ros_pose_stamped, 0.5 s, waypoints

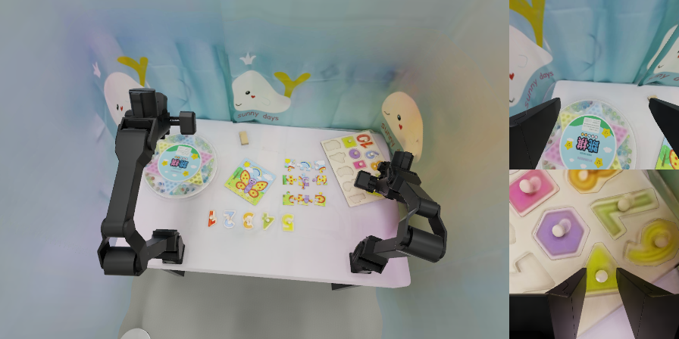R 267 -402 25, 32 -11 -94, -33 -94 0, 29. L 351 316 299, 78 3 -62, 2 -100 -1, 86. Camera -149 42 953, 46 1 -89, 5 -100 1
right_pose: {position: {x: 0.2669, y: -0.4019, z: 0.0254}, orientation: {x: 0.971, y: -0.164, z: 0.170, w: 0.030}}
right_gripper: {position: 0.0286}
left_pose: {position: {x: 0.3507, y: 0.3156, z: 0.2993}, orientation: {x: -0.900, y: -0.008, z: -0.436, w: 0.010}}
left_gripper: {position: 0.0860}

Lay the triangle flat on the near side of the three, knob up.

right_pose: {position: {x: 0.2673, y: -0.4012, z: 0.0228}, orientation: {x: 0.972, y: -0.163, z: 0.167, w: 0.029}}
right_gripper: {position: 0.0000}
left_pose: {position: {x: 0.3506, y: 0.3155, z: 0.2998}, orientation: {x: -0.900, y: -0.008, z: -0.436, w: 0.010}}
